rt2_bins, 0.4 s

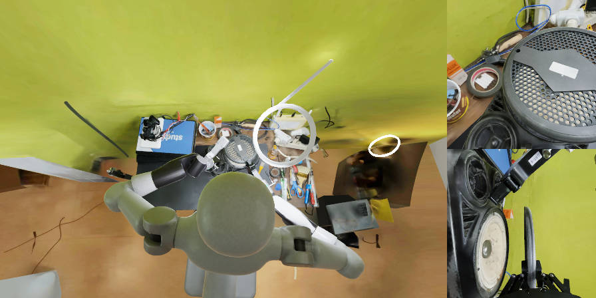R 373 -65 197, 81 56 -15, 14 6 99, 11. L 397 69 125, 47 -35 -81, -60 -80 0, 0. Camera -5 25 1317, 36 2 -93, 10 -99 1

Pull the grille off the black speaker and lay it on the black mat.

0 128 128 131 128 128 129 255 127 130 138 135 94 102 255
